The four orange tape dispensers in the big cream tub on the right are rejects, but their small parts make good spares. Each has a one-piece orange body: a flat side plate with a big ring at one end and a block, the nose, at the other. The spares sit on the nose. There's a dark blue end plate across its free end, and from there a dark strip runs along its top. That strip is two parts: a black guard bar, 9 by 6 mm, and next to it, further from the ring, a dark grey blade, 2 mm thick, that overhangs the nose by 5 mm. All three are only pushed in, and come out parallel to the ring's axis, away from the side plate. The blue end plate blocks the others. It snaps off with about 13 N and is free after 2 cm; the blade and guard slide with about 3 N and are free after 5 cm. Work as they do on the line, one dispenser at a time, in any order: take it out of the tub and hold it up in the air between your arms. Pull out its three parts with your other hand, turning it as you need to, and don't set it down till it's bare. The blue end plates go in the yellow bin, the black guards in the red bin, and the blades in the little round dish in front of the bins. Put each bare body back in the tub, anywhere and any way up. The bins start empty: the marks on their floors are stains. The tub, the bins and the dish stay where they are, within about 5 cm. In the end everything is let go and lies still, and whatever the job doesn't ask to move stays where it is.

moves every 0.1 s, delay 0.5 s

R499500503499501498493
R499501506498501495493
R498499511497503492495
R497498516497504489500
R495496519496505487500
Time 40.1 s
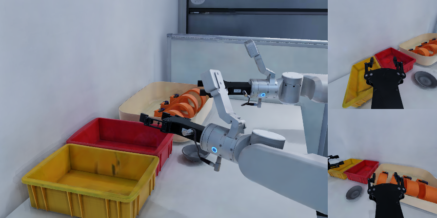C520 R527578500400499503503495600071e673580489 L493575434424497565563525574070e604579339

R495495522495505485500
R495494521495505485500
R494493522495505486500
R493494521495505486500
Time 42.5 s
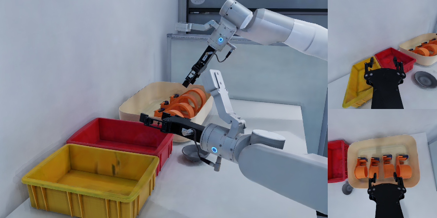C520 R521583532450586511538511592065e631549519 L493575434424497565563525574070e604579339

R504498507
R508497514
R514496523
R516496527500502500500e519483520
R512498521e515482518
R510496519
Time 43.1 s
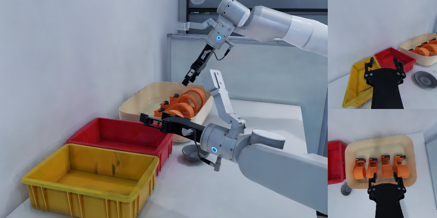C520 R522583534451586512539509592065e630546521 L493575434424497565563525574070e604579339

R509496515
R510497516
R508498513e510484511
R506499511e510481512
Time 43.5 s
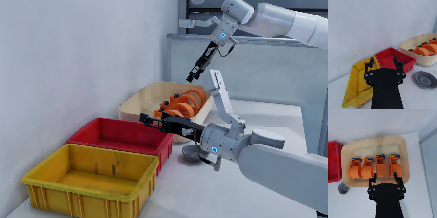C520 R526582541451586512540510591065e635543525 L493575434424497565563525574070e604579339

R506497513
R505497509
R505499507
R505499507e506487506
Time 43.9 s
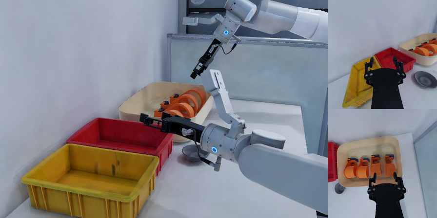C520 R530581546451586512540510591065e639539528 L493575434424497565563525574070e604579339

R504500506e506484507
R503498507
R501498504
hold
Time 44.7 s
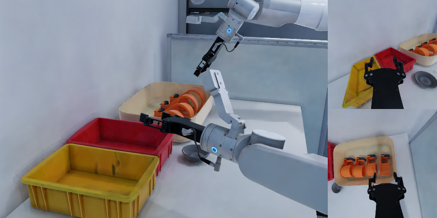C520 R533580552451586513540509591065e643531533 L493575434424497565563525574070e604579339

R496515502
R492527502
R489533502
R488533501e485500494
R487529501e483498494
R489519503
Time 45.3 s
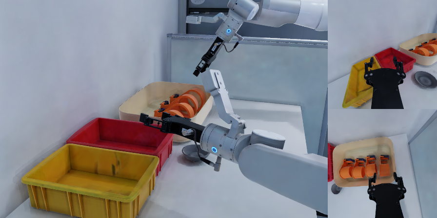C520 R532581553451586514541509591065e643531533 L493575434424497565563525574070e604579339

R490514501
R494508499500500500460
R498503499500500500460
R499500499500500500460
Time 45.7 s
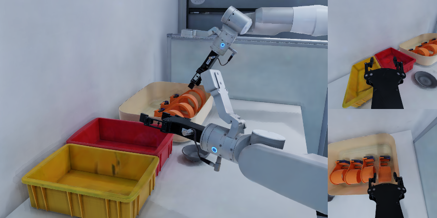C520 R528593554451586513541510591065e639533531 L493575434424497565563525574070e604579339

R499500499500500500460
R499500499500500500460
R500494499
R501487498
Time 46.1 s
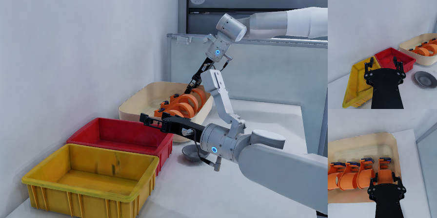C520 R525598555451586513541509591053e635533529 L493575434424497565563525574070e604579339

R502470498
R503456500
R502449501e506478509
R503449500e506476508
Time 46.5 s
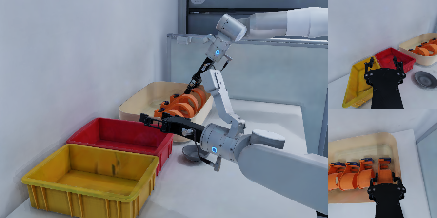C520 R525598555452587514542509591053e635532530 L493575434424497565563525574070e604579339

R503462503
R501475502
R501489500
R500494500
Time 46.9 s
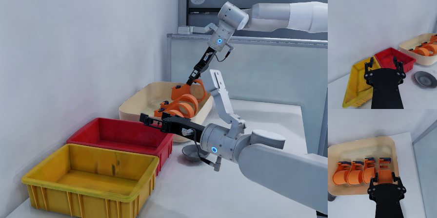C520 R527584553452587512542510590053e636529531 L493575434424497565563525574070e604579339

R500498500
R500498500
R500498500
hold
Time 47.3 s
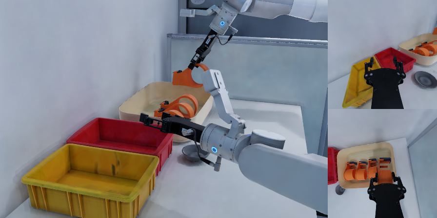C520 R528574554452587513541509591053e637524533 L493575434424497565563525574070e604579339

hold
hold
hold
R500499499
R500499498499499501490
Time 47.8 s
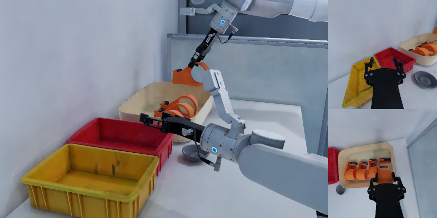C520 R528573554451586514541509591053e638523533 L493575434424497565563525574070e604579339

R501497493498497503490
R503496489497496505490
R504493480495493509490e526493510
R505492473494490512490e532493511
R508491472495489513490
R508493470494489513490
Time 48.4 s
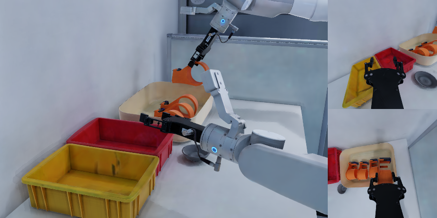C520 R527572552449586511539511591053e640523534 L493575434424497565563525574070e604579339

R509495469493489513490
R508496470493489514490
R508498470493490514490
R508500469494490514490
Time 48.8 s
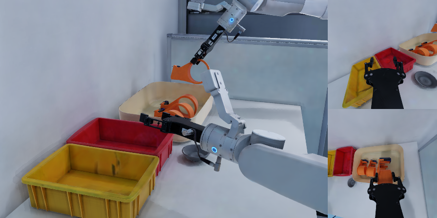C520 R528567542435576497523525594053e650522537 L493575434424497565563525574070e604579339

R508502468494490514490
R509504468493490514490
R508507472494491511490 L503499504498501499481
R507508477496493509490 L507497509497502498481
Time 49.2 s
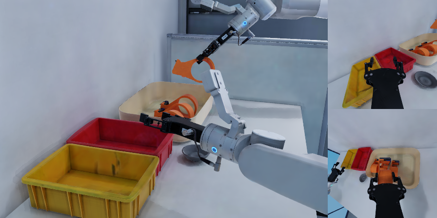C520 R530564530423561480504536593053e660522538 L493575434424497565563525574070e604579339

R505506481496495508490 L513493518494505497488
R505506483497495506490 L517491523492506495500
R504506487498496505490 L519488526492506495500
R502505488497497505490 L521487527491507495500
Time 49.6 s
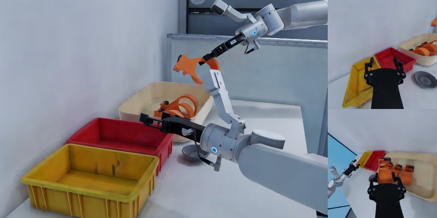C520 R532562515416538462479543588053e667524538 L493576434425498566563525573064e603578338

R502505490498497503490 L521487528491507495500
R502505491498498502490 L520486528492507495500
R501503493498498503490 L521487529492507495500
R502504491498498503490 L521486529491507495500
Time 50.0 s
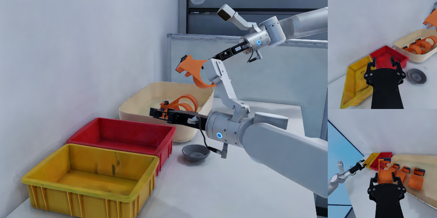C520 R533562509415526455468543585053e668525537 L499574442429511570570528566052e601577339

R501504492499498503490 L521486529491508495500
R502504491499498503490 L520485529492508495500
R501504494512496510490 L520485529492507495500
R501505497526494516490 L520485529492507495500
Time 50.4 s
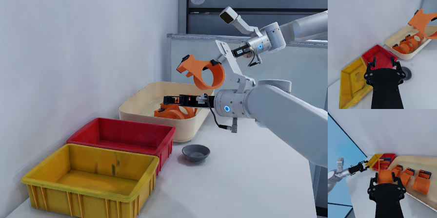C520 R534562506415521452464543583053e668527537 L506571451437525573577530556052e595576341

R500503498535493522490 L519487527492507495500
R499500500540492526490 L517488525492506495500
R500501499542491527490 L514490521494505496500
R499500500542492527490e500505499 L512490519495504497500
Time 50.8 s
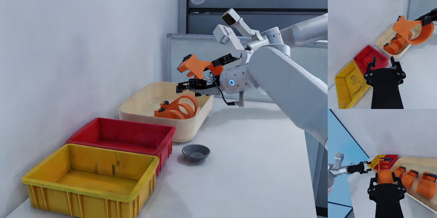C520 R534562503416516449456533583053e667528537 L516568463448543574586529543052e585571350

R499500499542492526490e501506499 L509494514496503498500
R500500499542492527490 L509494512497503498500
R500501498542491527490 L507497509497502498500
R500501499541491526490 L506496509497502499500e484480500
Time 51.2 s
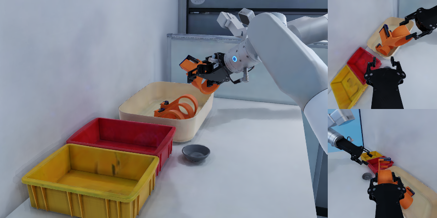C520 R534563503416516449446474580053e667528537 L523564471457554573590527533052e577567358

R500499499541491526490 L503497506497502499500
R500499499542491527490 L500497502
R499499499542492527490 L501498503498501500500
R500499498542492527490 L503499504
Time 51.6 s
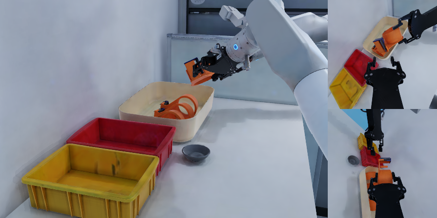C520 R534563503416517449466410526053e667529537 L527562477463560571593525527052e571561364

R501499498536492523490 L501498504498501499500
R501500499531493519490 L503499504497501499500e489483500
R500500500516496511490 L499498501e492487499
R500500499503499502490e501504499 L498498500
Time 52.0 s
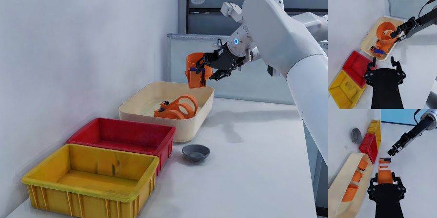C520 R534563503416517449505408461053e667529537 L529562480466562571594524524052e567555364

R500502500
R501502498
R501503497
R500502498
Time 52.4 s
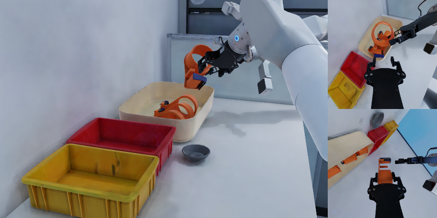C520 R534563503416516449531436429053e667528537 L530561481468564569595523523052e564551364

R500501498
hold
hold
hold
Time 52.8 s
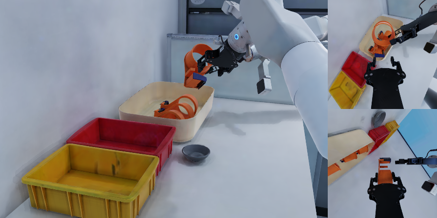C520 R534563503416516449531438428053e667529537 L530561481467564569594524523052e563550364

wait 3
L495504501
L489507502500499500500
L486511503
L487511506
L492510508e495490501
L495508509e495489502
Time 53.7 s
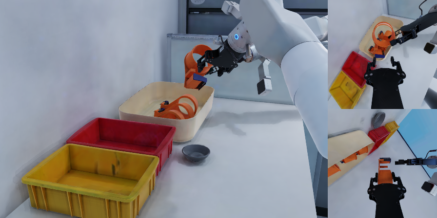C520 R534563503416517449531437429053e667529537 L530561482467564569595524522052e563550364

L496504504499499502460
L498502501500499501460
L501500501500500500460
L501500501500500500460
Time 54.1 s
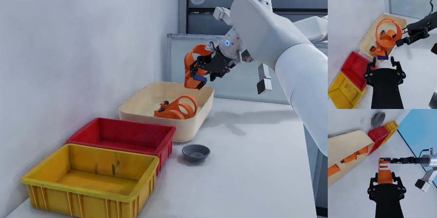C520 R534563503416517449531437429053e667529537 L525566484467564569594523523052e562548365

L501500501500500500460
L503496497
L505493493
L508487487
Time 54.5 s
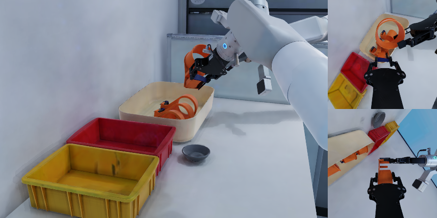C520 R534563503416517449531437429053e667529537 L524567485465564568594525524040e562546365

R499503504 L510482484e495490482
R498504509 L510482487e494487483
R498506512502503499490 L507483490
R501501503 L502493494
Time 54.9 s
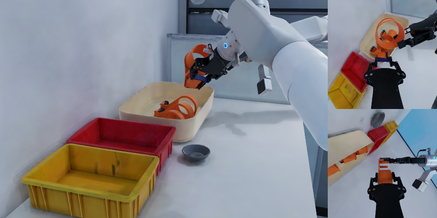C520 R534562502416516448532437429053e667529537 L524566483465565568594525525040e561546364

L499498497
hold
hold
hold
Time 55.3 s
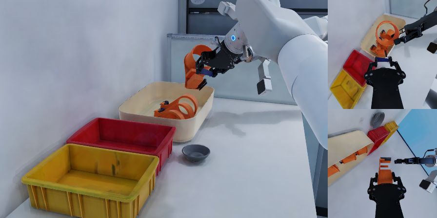C520 R534563503416517449531437429053e667529537 L528560478466564568594524524040e560544359

L495502494500498499490
L490505489500496498490
L484511481500493497490
L480514476500490497490e502501483
L479515474500489496490e501498481
L478514474500490497490
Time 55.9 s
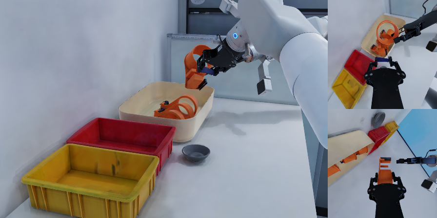C520 R534563503416516448532437429053e667529537 L527559477465564568594524525040e560544358

L478513475500490497490
L478515475500490496490
L478515475500490496490e501496485
L478516474500490496490e500492483
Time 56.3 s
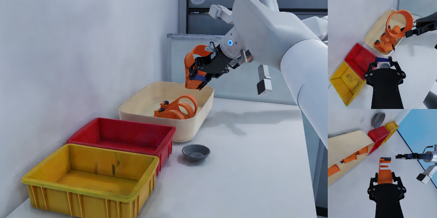C520 R534563503416516448532437429053e667529537 L521563470461566564591520535040e561545354

L476514473499490498490
L477513474500489497490
L478515475500489496490
L478515475500490496490e500492488
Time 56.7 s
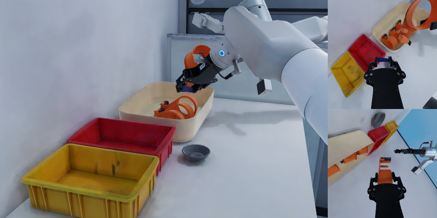C520 R534563503416516448532437429053e667529537 L511569459455568558586515549040e563547348

L478514475501490496490e498488487
L475512472499489498490
L477513473500489497490
L478514475501490496490
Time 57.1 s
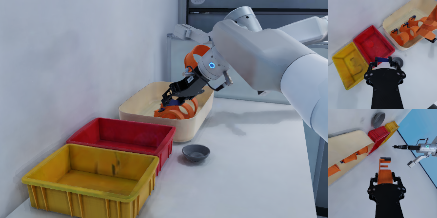C520 R534563503416516448532437429053e667529537 L503573450450570551579513560040e564546344

L477515473500489496490e500495495
L478515474500489497490e499494496
L478515474499490497490
L479517475500490496490
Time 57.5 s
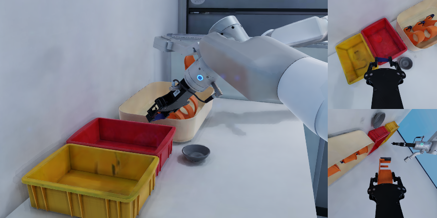C520 R534563503416516448532437429053e667529537 L493579439446572543569508572040e564543340

L480522478500489496490
L483527481500488496490
L487528485500489496490
L488530486501491497490
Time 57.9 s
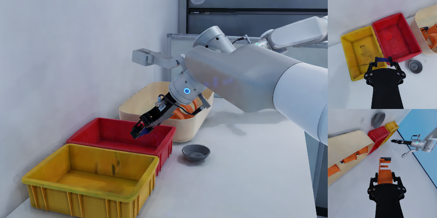C520 R534563503416516448532437429053e667529537 L485584430444575536559505581040e564543339

L489532487501491497490
L490532486500492497490
L493524491499496498490
L495517493499498499490
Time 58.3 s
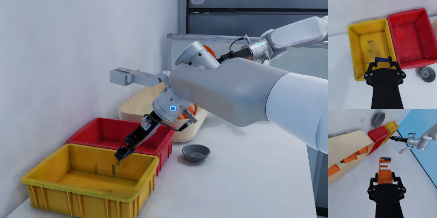C520 R534563503416516448532437429053e667529537 L476594420443578526544502590040e564545341

L497510497500499499514
L500506499500500500511
L501502501500500500509
L501501501
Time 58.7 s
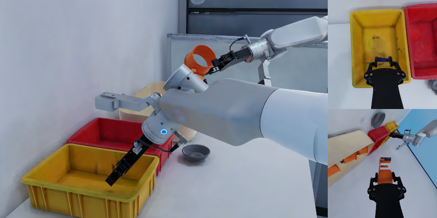C520 R534563503416516448532437429053e667529537 L471605415443580521534500594040e564547344

L500493501500502500500
L501485501500504501500
L505470506499509504500
L510461511499513505500
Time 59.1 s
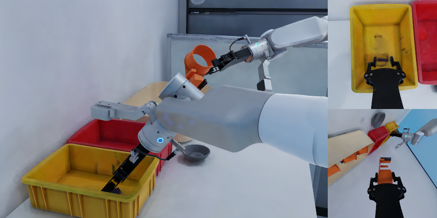C520 R534563503416516448532437429053e667529537 L471607414443580520533500594050e564548344

L516468517499513505463
L520480520499512505463
L525492524499511503474
L525496523499510503492
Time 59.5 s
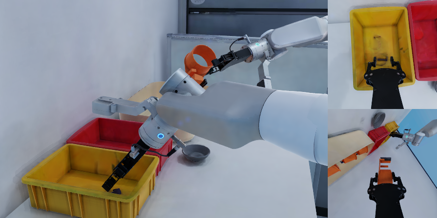C520 R534563503416516448532437429053e667529537 L472603414444579523538500593050e564546343

L526500523499509503500
L526501524499509503500
L526500524499509503500
L527499526500509503500
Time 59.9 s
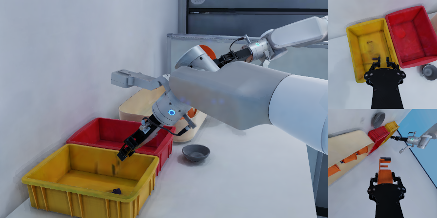C520 R534563503416516448532437429053e667529537 L478592422443576532553504584018e564543338

L527499527500509503500
L527499526500509502500
L527497526500510502500
L526495526499510503500
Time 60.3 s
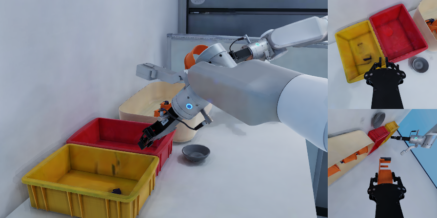C520 R534563503416516448532437429053e667529537 L490591432445574539565508576013e565544337

L525492526499509503500
L524489527500509504500
L522487526500510504500
L523485526499510503500
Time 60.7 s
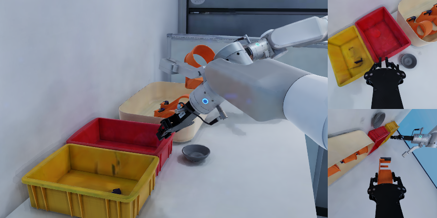C520 R534563503416516448532437429053e667529537 L499590441447572545572510568013e565545338

L521482526499509503500
L520481526500509503500e491487511
L519481525500509504500e490484511
L519479525500509504500
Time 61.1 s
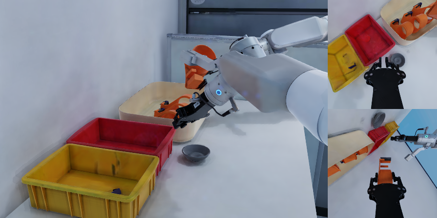C520 R534563503416516448532437429053e667529537 L509587451450570551580514558013e564545341

L520479526500510503500
L520480525499510503500
L523476530499511504500
L528472535500513505500
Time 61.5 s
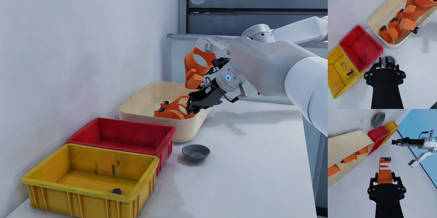C520 R534563503416516448532437429053e667529537 L517581461454569556586518548013e561542346

L517482523500508504500e493482514
L504494507e496488504
hold
hold
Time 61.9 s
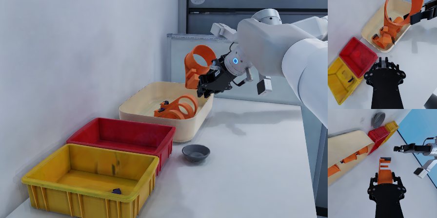C520 R534563503416516448532437429053e667529537 L527571472461567563592522533013e558536352

hold
hold
L498504504
L496509508500500499500
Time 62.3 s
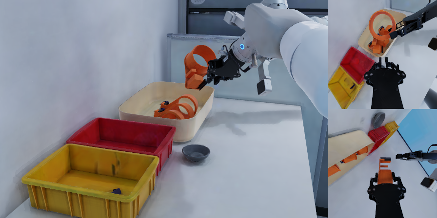C520 R534563503416516448532437429053e667529537 L531567478463566565593525527013e556532356

L496511511
L495511511
L496510511e498494509
L497510510e498494508
L498505505500501500486
L500501502500501500486
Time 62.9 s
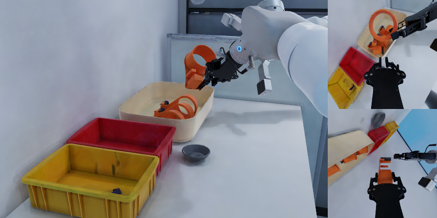C520 R534563503416516448532437429053e667529537 L530569480463566565593525527013e556532357

L500499501500500500494
hold
hold
hold
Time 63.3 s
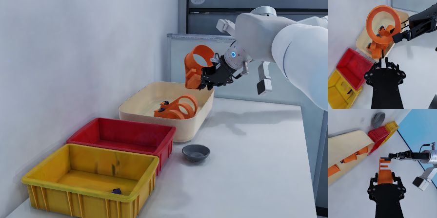C520 R534563503416516448532437429053e667529537 L528573483464566565593524527009e556531361

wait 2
L500498499
L501496497
L505490491
L508485486
L509482483
L510480482
L509483485e499487484
